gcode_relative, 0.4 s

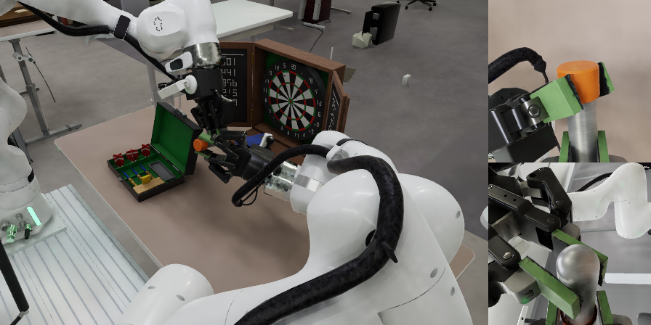R 338 -74 243, -50 81 30, -25 19 -95, 28. L 388 -69 232, -18 -48 -86, -19 87 -45, 22. Camera -81 -697 720, 54 61 -58, 75 -66 0

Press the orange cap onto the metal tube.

T1 G91 G1 X-1.2 Y-0.2 Z0.5 A0.1 B0.0 C0.3 S45.7
T2 G91 G1 X1.1 Y0.4 Z-0.2 A0.0 B0.0 C0.0 S0.0
